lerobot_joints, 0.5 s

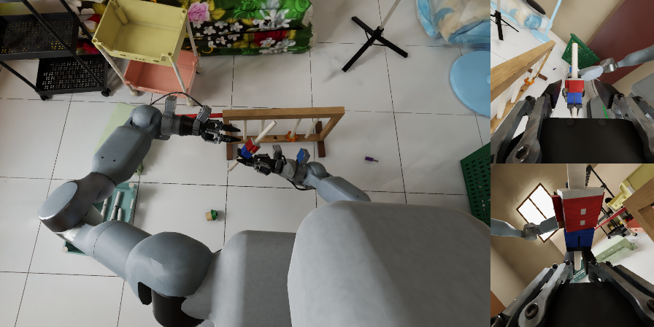R joints -42 69 -33 61 69 11 -64, 351 149 292, 7 97 25, 80 10 -60, 15. L joints 29 -30 26 -75 -66 16 77, 409 157 377, -4 -98 -19, -78 -8 62, 61. Camera 75 114 1201, 28 1 -96, 6 -100 0
{"right_j1.pos": -42.0, "right_j2.pos": 69.4, "right_j3.pos": -32.9, "right_j4.pos": 60.8, "right_j5.pos": 68.6, "right_j6.pos": 10.7, "right_j7.pos": -64.0, "right_grip.pos": 15, "left_j1.pos": 29.5, "left_j2.pos": -30.0, "left_j3.pos": 25.8, "left_j4.pos": -74.6, "left_j5.pos": -66.0, "left_j6.pos": 15.9, "left_j7.pos": 77.3, "left_grip.pos": 60}

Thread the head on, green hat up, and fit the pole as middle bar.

{"right_j1.pos": -42.0, "right_j2.pos": 69.4, "right_j3.pos": -32.9, "right_j4.pos": 60.8, "right_j5.pos": 68.6, "right_j6.pos": 10.7, "right_j7.pos": -64.0, "right_grip.pos": 0, "left_j1.pos": 35.7, "left_j2.pos": -18.4, "left_j3.pos": 24.9, "left_j4.pos": -83.1, "left_j5.pos": -64.2, "left_j6.pos": 7.0, "left_j7.pos": 70.9, "left_grip.pos": 59}
